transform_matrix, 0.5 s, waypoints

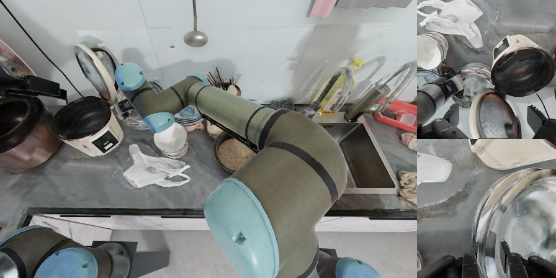R 550 282 330, 32 20 -93, 78 49 38, 30. L 378 407 620, 51 -2 -86, 0 100 -3, 87. Camera 68 -4 943, 51 3 -86, 3 -100 -2
right matrix: -0.533 0.784 0.318 0.550 0.846 0.493 0.203 0.282 0.002 0.377 -0.926 0.330; gripper: 0.030
left matrix: -0.862 -0.003 0.507 0.378 -0.015 1.000 -0.020 0.407 -0.507 -0.025 -0.861 0.620; gripper: 0.087

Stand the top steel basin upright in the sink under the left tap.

right matrix: -0.531 0.786 0.318 0.553 0.848 0.493 0.197 0.283 -0.002 0.374 -0.927 0.326; gripper: 0.000
